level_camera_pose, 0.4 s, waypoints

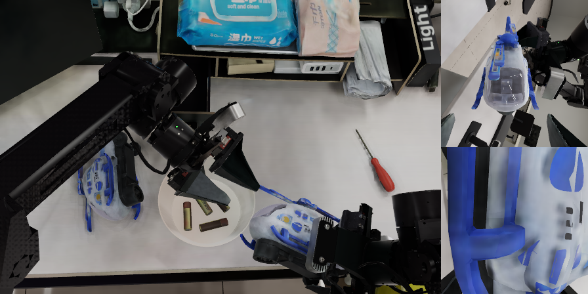R 182 750 188, -60 78 17, 22 -3 97, 67. L 55 673 270, 77 39 -51, 39 -91 -11, 87. Camera 849, 4 89 45, 100 -5 0
R546687297440578517522497597067 L514668317577539449539409489087

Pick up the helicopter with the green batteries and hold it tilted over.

R545687297439577517522496597027 L514668317577539449539408489088
